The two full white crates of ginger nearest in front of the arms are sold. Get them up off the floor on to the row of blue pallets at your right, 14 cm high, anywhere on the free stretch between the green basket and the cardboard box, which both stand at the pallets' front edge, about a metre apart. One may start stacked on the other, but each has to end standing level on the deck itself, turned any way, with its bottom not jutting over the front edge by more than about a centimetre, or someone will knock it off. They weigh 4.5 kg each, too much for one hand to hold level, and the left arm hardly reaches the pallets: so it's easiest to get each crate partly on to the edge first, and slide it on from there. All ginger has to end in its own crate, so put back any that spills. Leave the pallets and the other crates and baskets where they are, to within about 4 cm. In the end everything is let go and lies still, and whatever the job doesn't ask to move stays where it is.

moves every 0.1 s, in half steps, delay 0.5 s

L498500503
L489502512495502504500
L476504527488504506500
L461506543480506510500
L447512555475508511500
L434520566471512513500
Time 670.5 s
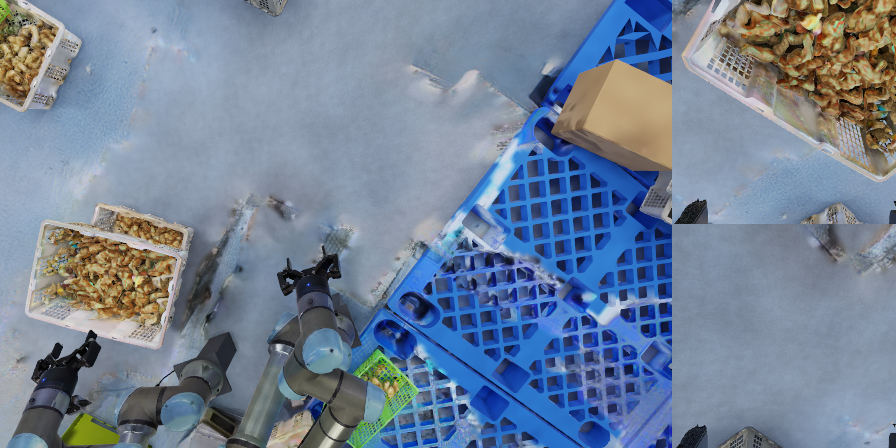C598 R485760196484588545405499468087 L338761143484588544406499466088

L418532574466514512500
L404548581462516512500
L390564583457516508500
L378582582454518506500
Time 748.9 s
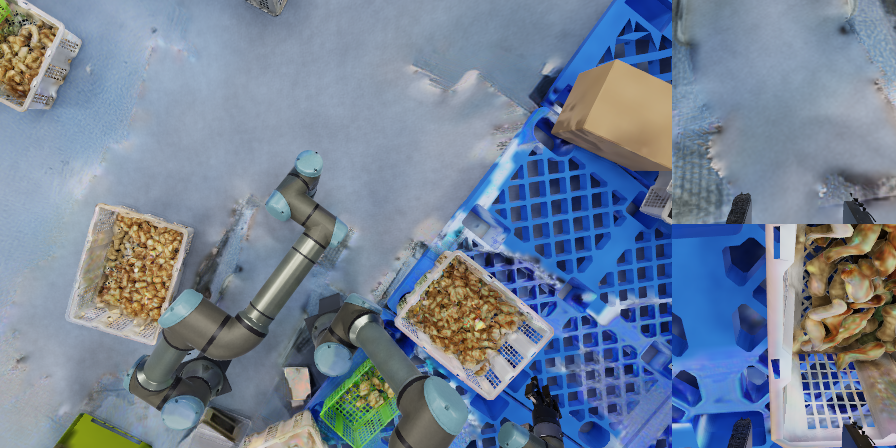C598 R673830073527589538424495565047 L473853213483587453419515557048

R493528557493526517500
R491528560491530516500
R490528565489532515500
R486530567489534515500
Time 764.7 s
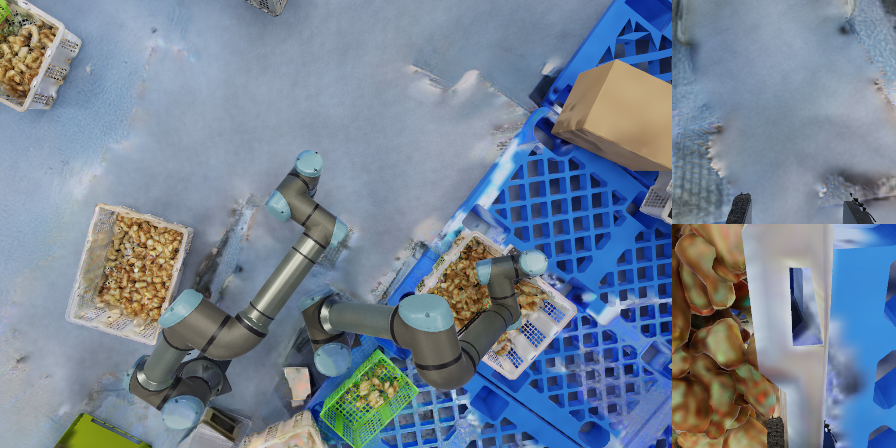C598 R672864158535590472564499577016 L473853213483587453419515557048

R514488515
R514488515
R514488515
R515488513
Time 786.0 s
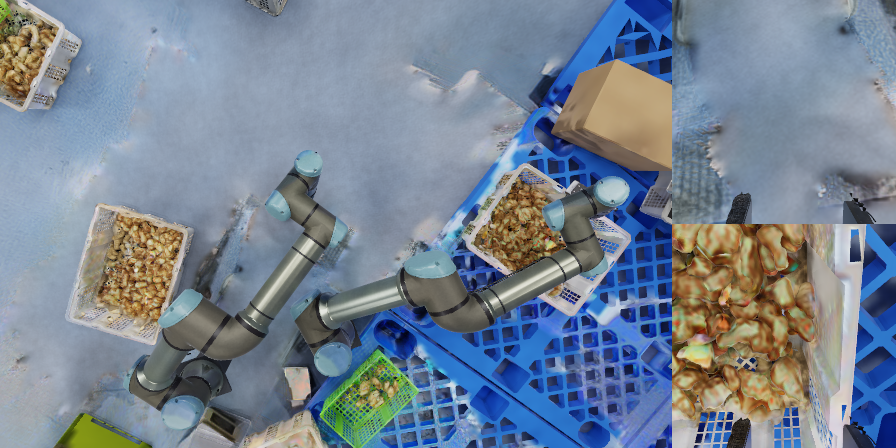C598 R703833212536589474561499579048 L472853213483587453419515556048

L197534521503446502500
L296520507502464501500
L286524484503462502500
L250528458502454504500
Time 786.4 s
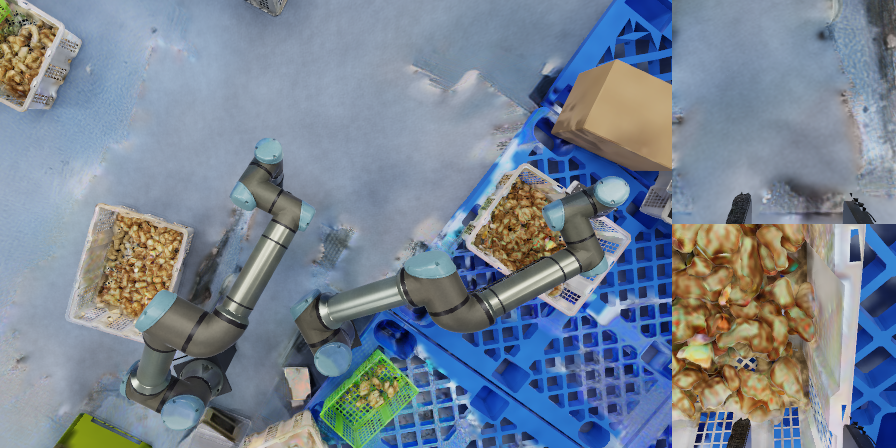C598 R703833212536589474561499579048 L446857222491587452410514542048

L276526457502460504500
L281524434500458503500
L256530396502452504500
L280526404502456504500
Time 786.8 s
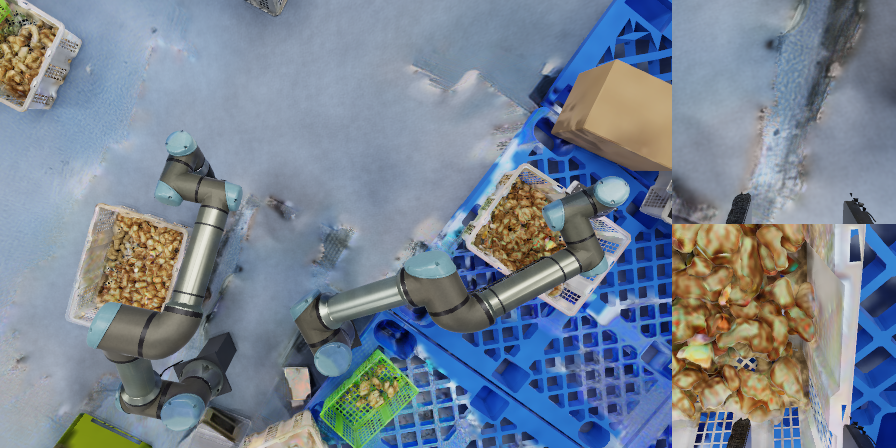C598 R703833212536589474561499579048 L400862226504588452402512515048

L301522382502456504500
L293526346502450504500
L315524357500454503500
L343522345500456503500
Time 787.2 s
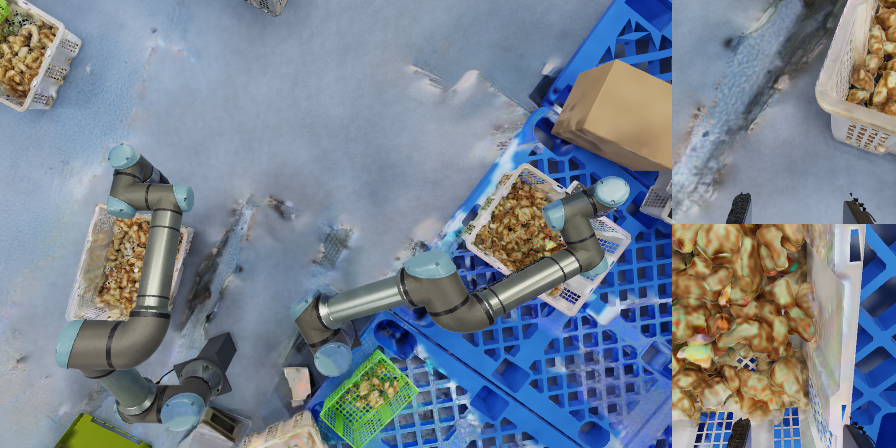C598 R703833212536589474561499579048 L359868216514588455401510489048

L349524313500452503500
L366522330500458503500
L396518330500460503500
L409520312499456504500
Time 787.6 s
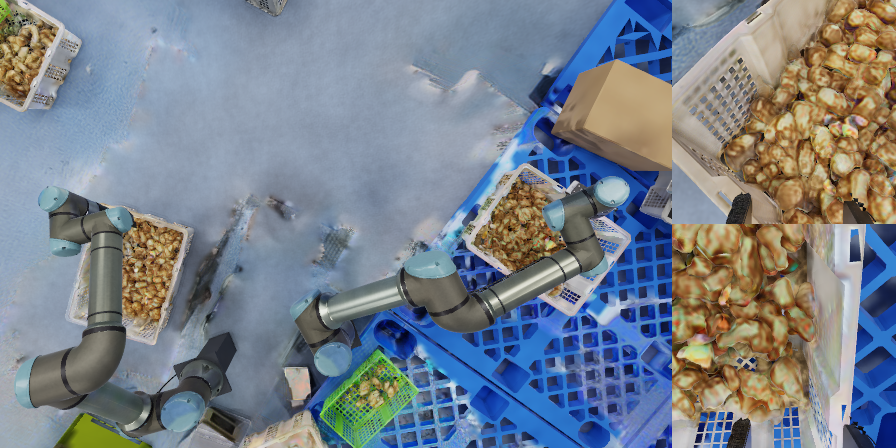C598 R703833212536589474561499579048 L318873191525589462409508459048

L395526240499440504500
L431522266499448504500
L459518289499454504500
L481516320499460504500
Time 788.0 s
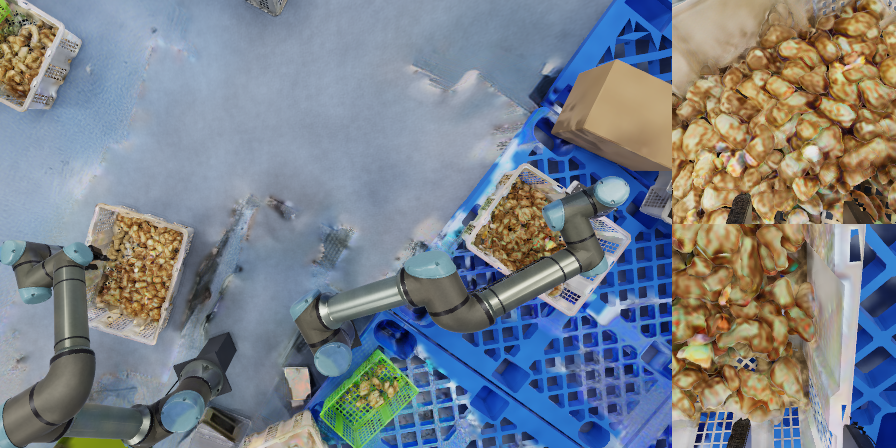C598 R703833212536589474561499579048 L294877162533590470423507437048

L493512354499466504500
L501508394499476502500
L502504437500486500500
L502500474
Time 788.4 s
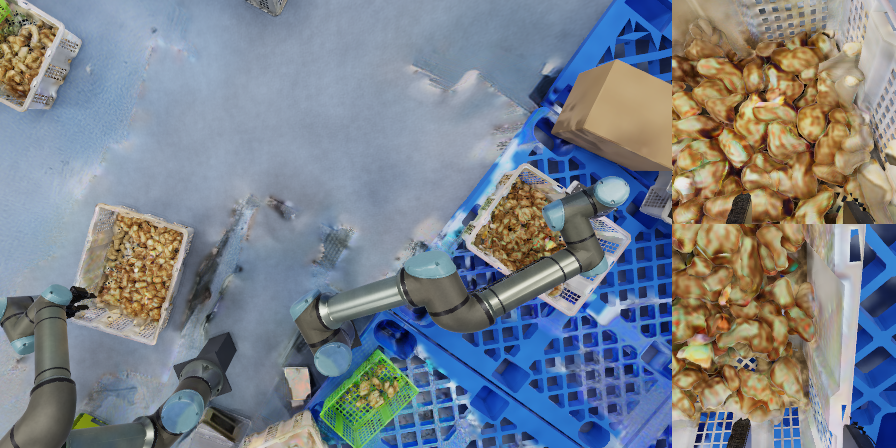C598 R703833212536589474561499579048 L279881122539590481447505416048

L499500494
hold
hold
hold
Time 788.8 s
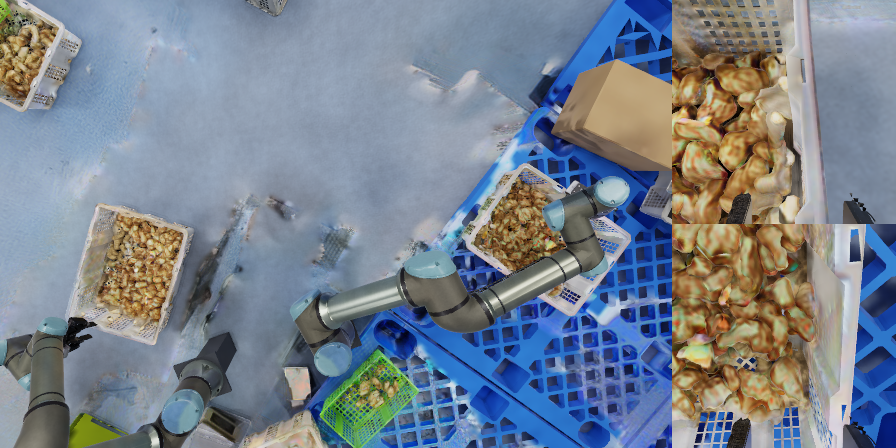C598 R703833212536589474561499579048 L278884097540591488464503407048

R489504522500496500500
R454516580500482503500
R398534666501460506500
R330550745501440508500
R373536677501456506500
R330542698501448506500
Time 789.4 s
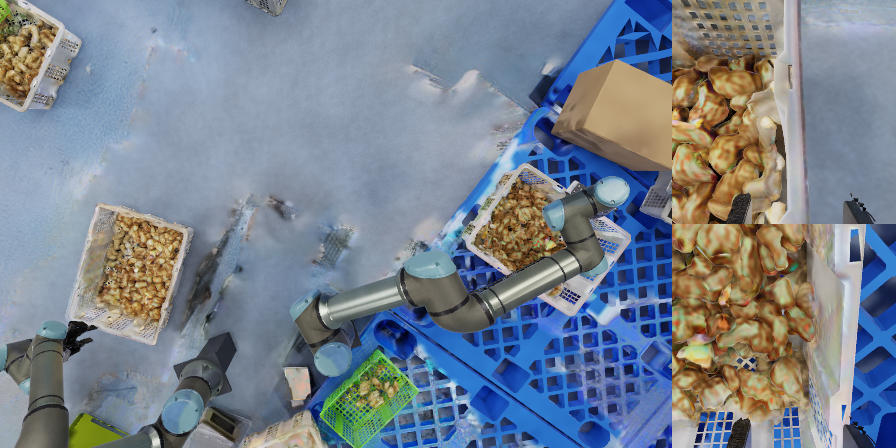C598 R703833212536589474561499579048 L278884094540591489466504406048

R263554736501432508500
R281548711501438508500
R249548698501434506500
R187556700501422506500
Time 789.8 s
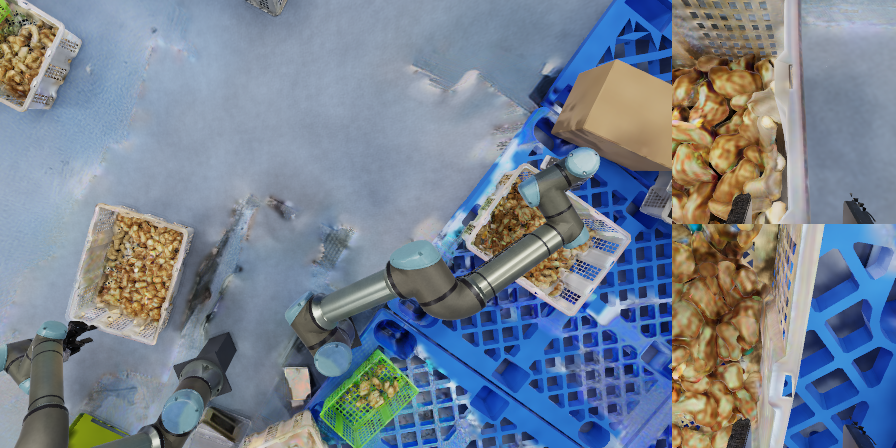C598 R684839241538591483540500592048 L278884095540591489466504406048

R214552677501430506500
R205546639501432506500
R165548622501426506500
R197544605499434504500
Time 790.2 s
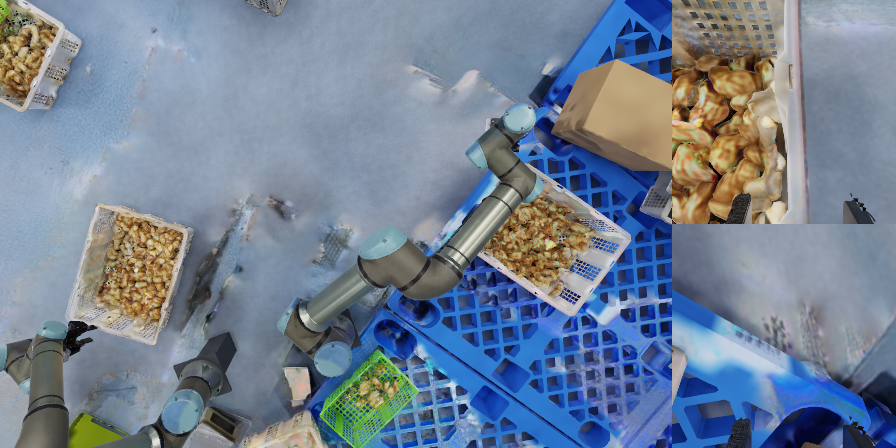C598 R649847277538593498505500600048 L278884095540591489466504406048

R219538569500440503500
R215538544502438501500
R242534537502446501500
R295524513502456501500
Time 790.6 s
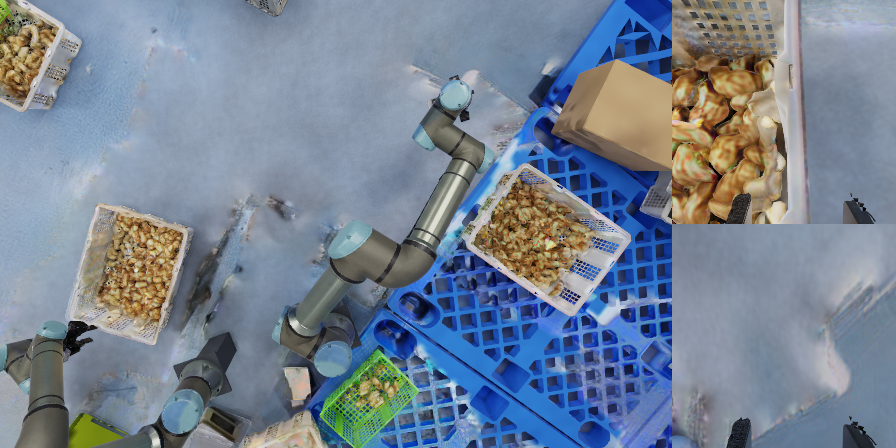C598 R596856307532594514461499592048 L278884095540591489466504406048

R329520504500464503500
R327520500500464503500
R427508498500484500500
R481502499
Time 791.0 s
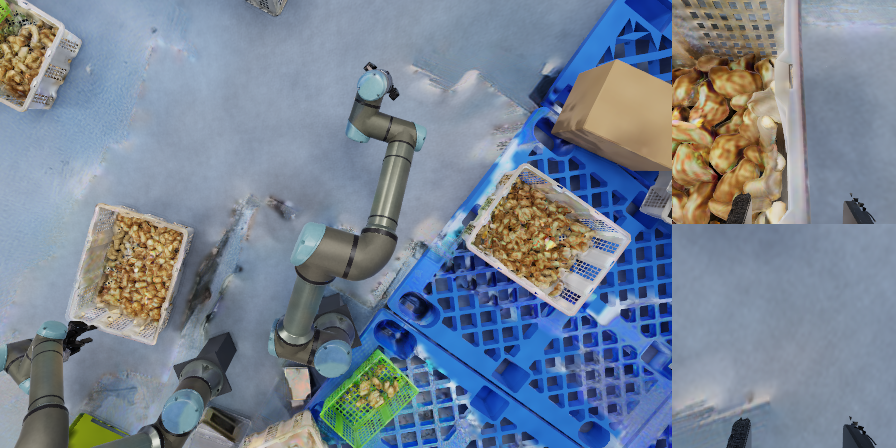C598 R539864321521594526427498568048 L278884095540591489466504406048

hold
hold
hold
hold
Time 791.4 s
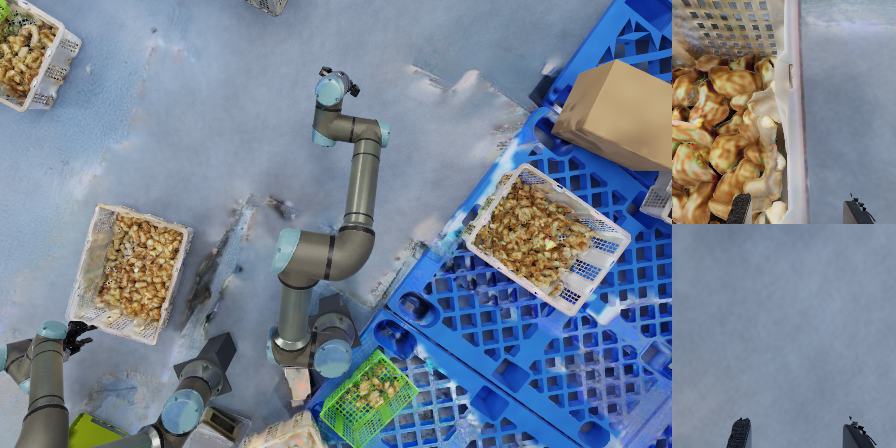C598 R510868322514594530414496551048 L278884095540591489466504406048

R476504499500496500500
R410510494502482501500
R312522479502460501500
R217530454503438502500
R292520462502454501500
R254522434503444502500
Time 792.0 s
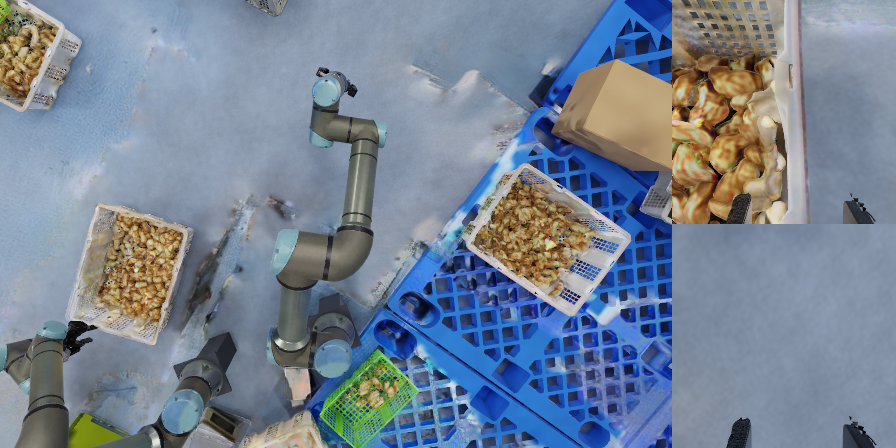C598 R508868322514594531413497550048 L278884095540591489466504406048

R198528391503430502500
R228526397503438502500
R227524362503434502500
R202524311508422503500
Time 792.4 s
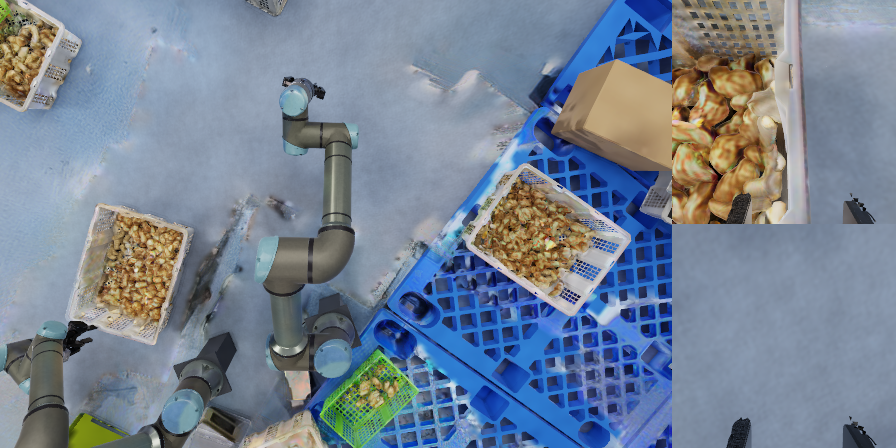C598 R474872317505594534404496526048 L278884095540591489466504406048

R233522327506430502500
R264520305508432503500
R264518260506424505500
R290516282506432505500
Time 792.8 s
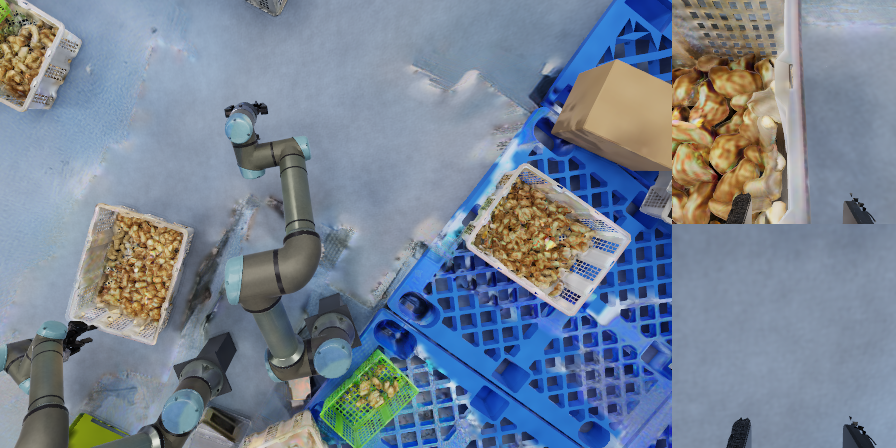C598 R428876300491593535401494489048 L278884095540591489466504406048

R333510288506438505500
R352510275508440506500
R370510298506446505500
R411506333505458504500
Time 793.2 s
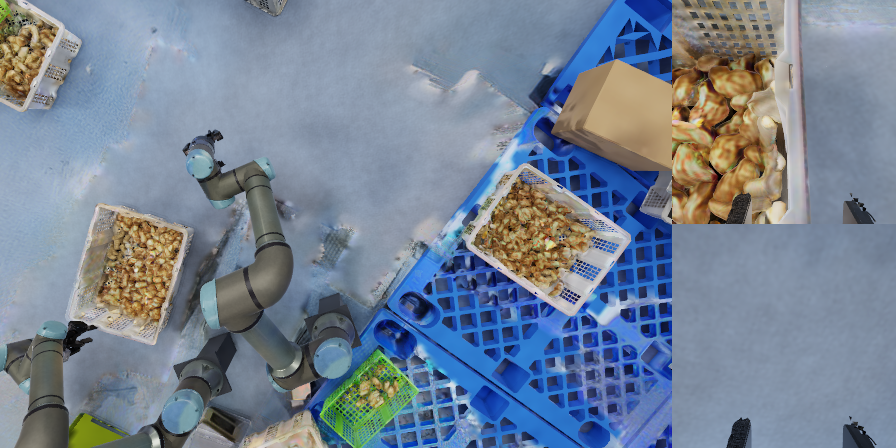C598 R381881267474592531415494447048 L278884095540591489466504406048

R434504360505464504500
R434504353505464504500
R473500436503484502500
R493498485
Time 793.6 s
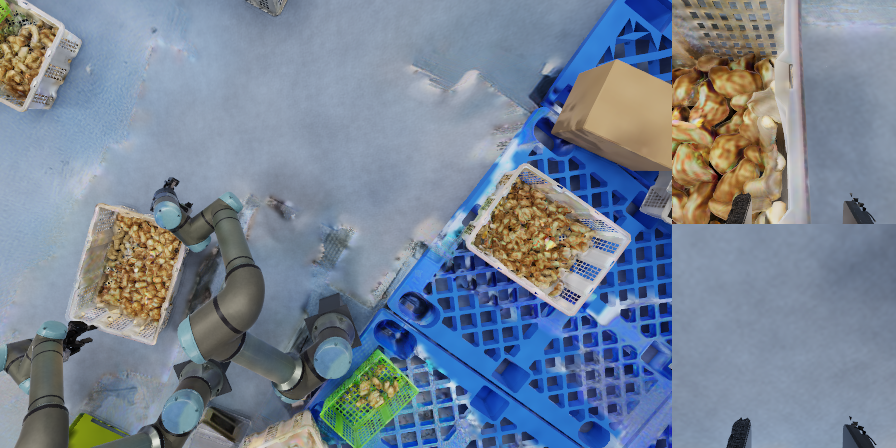C598 R347883224460589521445495416048 L278884095540591489466504406048

hold
hold
hold
R485522507
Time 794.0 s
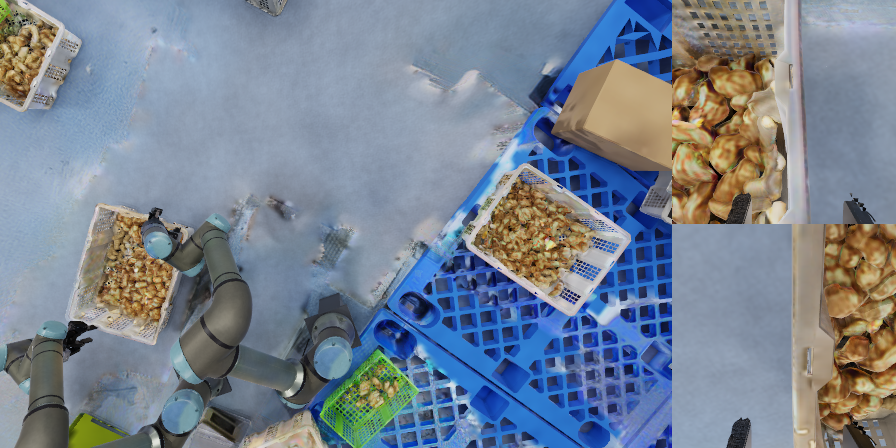C598 R335884199454588514465496407048 L278884095540591489466504406048

R455576514
R430630518
R439628510
R470572503
R493522500
hold
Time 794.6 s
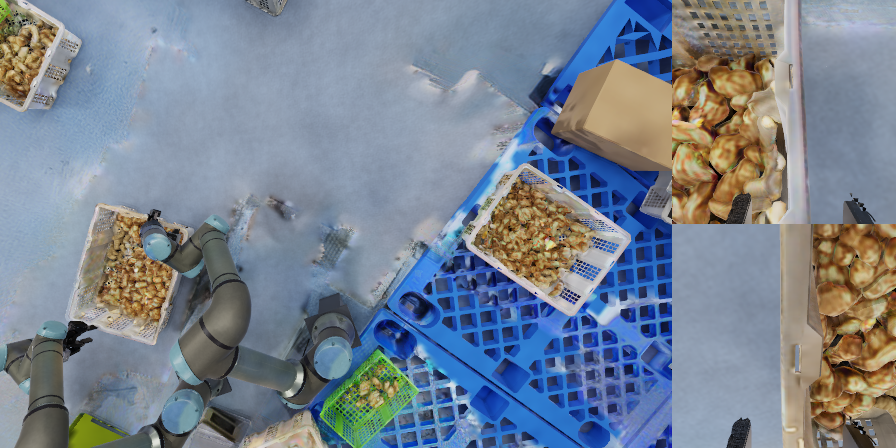C598 R333886199454588514465497406048 L278884095540591489466504406048

hold
R501504498
R501504498
hold
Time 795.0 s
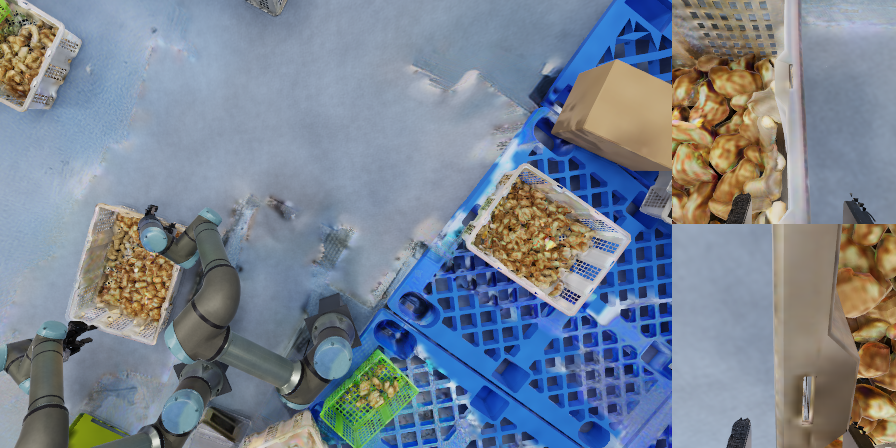C598 R324903201454588514465497406048 L278884095540591489466504406048

L510526497
L532584486
L558636475
L559626474
L533568485
L512520494
hold
L504502498
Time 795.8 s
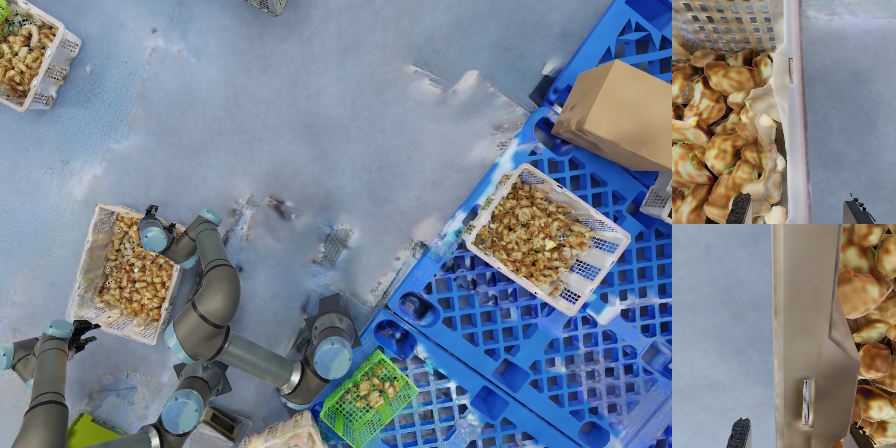C598 R324904201454588514465497406048 L281892093540591489465504406048

hold
hold
R500500500500500500460 L501502498500500500460
R500500500500500500460 L501502498500500500460
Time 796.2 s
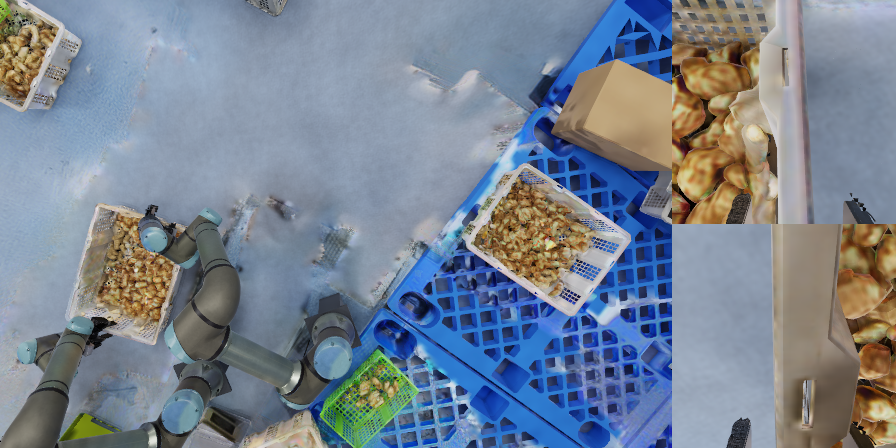C598 R324904201454588514465497406048 L286904091540591489465504406048

R500500500500500500460 L500502500500500500460
R500500500500500500469 L500500500500500500469
R502500504500500500484 L498496499500500500483
R502500504500500500484 L497496498500500500485
R502500504500500500484 L497496498500500500485
R502500504 L497496498500500500485
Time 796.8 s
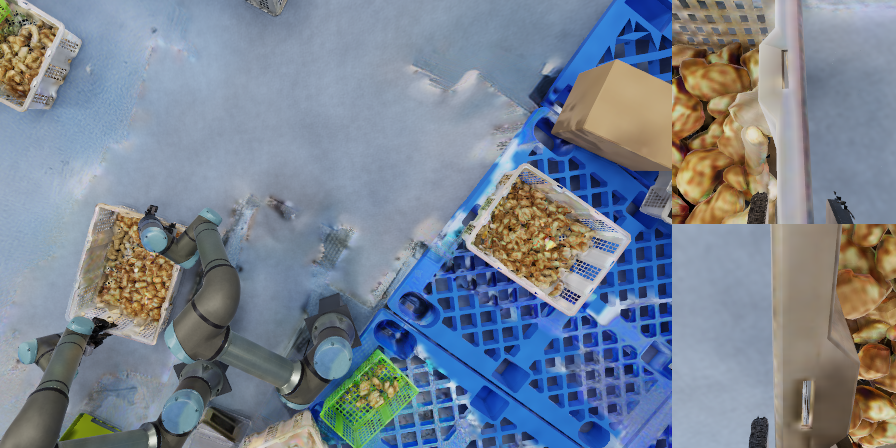C598 R324904201454588514466497406023 L286904090540591489465503406025

R502500504 L497496498
R502500504 L497496498
R502500504 L497496498
R502500504 L497496498
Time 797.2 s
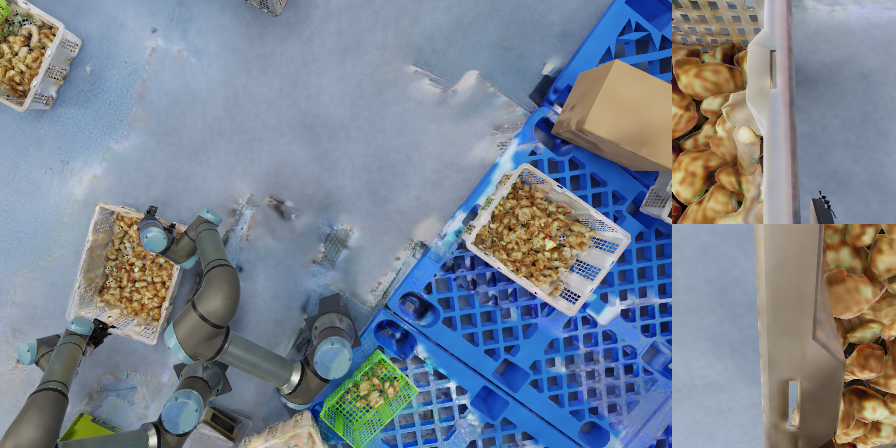C598 R324904200454588513466496406015 L286904090540591489466504406016

R502500504 L497496498
R502500504 L497496498
R502500504 L497496498
R502500504 L497496498
R502500504 L497496498
R502500504 L497496498
R502500504 L497496498
R502500504 L497496498
R502496504 L497492498
R502492504 L496488499
R502486504 L496482499
R499478504 L496478499
R498468506 L496472502
R497458508 L496468502
R506458509502504501490 L497470508502502501490
R513462509502506501490 L495472511502506501490
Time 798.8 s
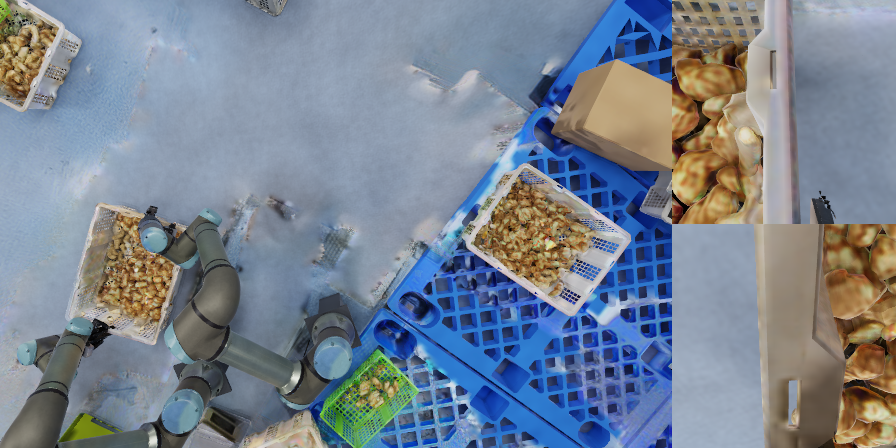C598 R324904200454588513466496406016 L286903090541591489466504406015

R522466511502508501490 L495476516502508501490
R522466511503508502490 L495476516500508500490
R522466511503508502490 L494480518499508502490
R522468511502508504490 L493480517499508502490
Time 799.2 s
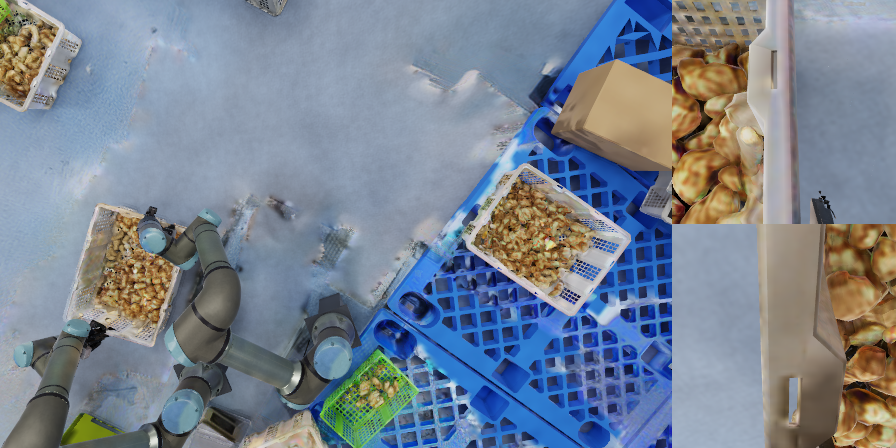C598 R325901200455588513466496406015 L286899090541591488466503406015

R522470511502508504490 L494482518502510501490
R525472511502508504490 L494484518502510501490
R515476511503506502490 L497488515502506501490
R517476510502506501490 L497488515499506502490
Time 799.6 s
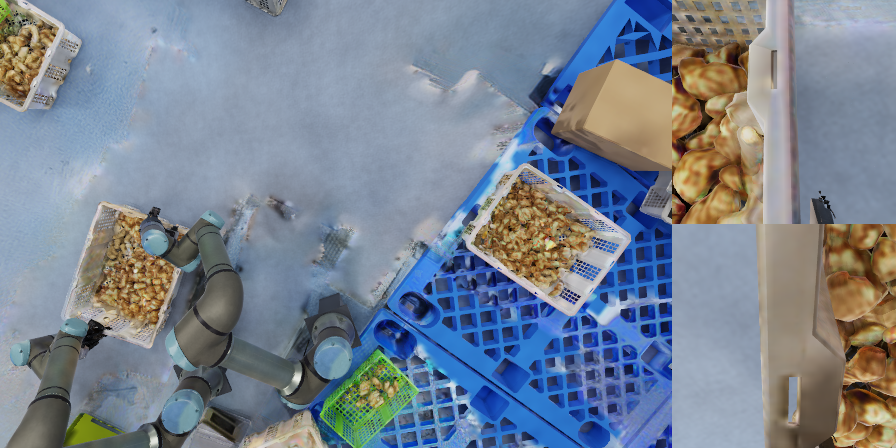C598 R330897200456589515461496408016 L286896092540591487462504408015

R517476510503508502490 L495486516502506501490
R527474510503510502490 L496486519502510501490
R523476509503508502490 L497488518502508501490
R523476509502508501490 L499488519500508500490
